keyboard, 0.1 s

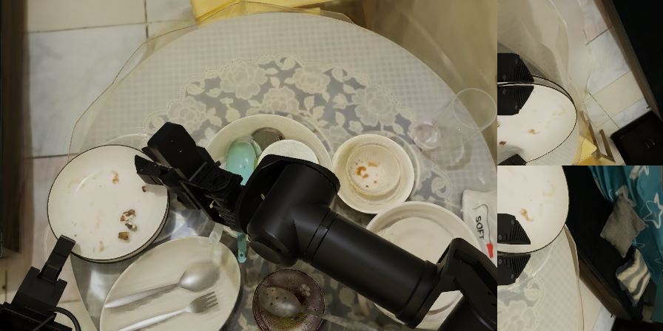R -174 900 302, -64 64 43, 61 9 78, 13. L -300 899 153, -2 74 67, 51 -57 64, 4. Camera 954, 0 95 31, 100 0 0

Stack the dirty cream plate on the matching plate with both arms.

R> x13 L> x4
